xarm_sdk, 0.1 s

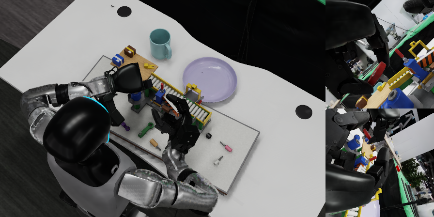R 283 -14 247, 12 86 49, 99 -13 -2, 52, tips -12 52 133, -11 115 131, -48 45 62. L 325 110 198, 61 24 -76, -47 87 -11, 39, tips 5 -64 132, 5 -109 131, -40 -46 63. Camera -286 -384 1383, 42 27 -86, 55 -84 0
right.set_servo_cartesian([283.3, -14.3, 246.7, -2.2, -60.7, -95.7])
right.set_gripper_position(433)
right.move_thumb(-11.7, 51.7, 132.9)
right.move_index(-11.1, 114.8, 130.8)
right.move_middle(-47.7, 45.3, 62.5)
left.set_servo_cartesian([324.7, 110.1, 198.0, -172.0, 40.0, -146.4])
left.set_gripper_position(333)
left.move_thumb(4.6, -63.9, 132.3)
left.move_index(4.6, -108.9, 131.5)
left.move_middle(-40.0, -46.1, 63.0)

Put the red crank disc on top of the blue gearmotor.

right.set_servo_cartesian([283.2, -14.2, 246.9, -2.2, -60.7, -95.7])
right.set_gripper_position(474)
right.move_thumb(-11.6, 52.2, 132.9)
right.move_index(-10.9, 114.1, 130.7)
left.set_servo_cartesian([329.7, 117.5, 195.2, -175.5, 42.9, -147.7])
left.set_gripper_position(0)
left.move_index(4.4, -109.4, 131.6)
